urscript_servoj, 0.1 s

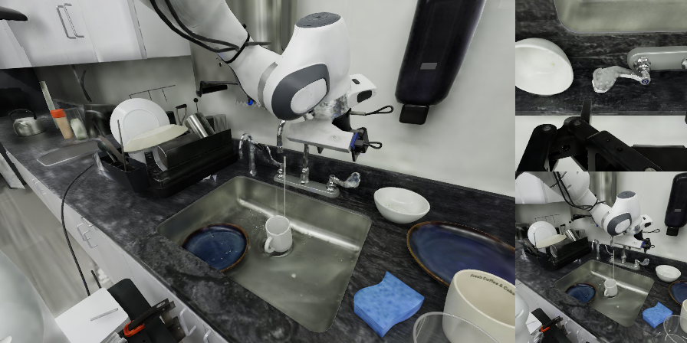R joints 10 6 -18 -125 20 160 -27, 665 -82 198, 49 3 -87, -4 100 1, 89. Camera 107 -302 452, 65 60 -46, 66 -75 -5
servoj([0.1791, 0.0993, -0.3075, -2.1771, 0.3496, 2.7884, -0.4797])
rq_move(0)

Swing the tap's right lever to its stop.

halt
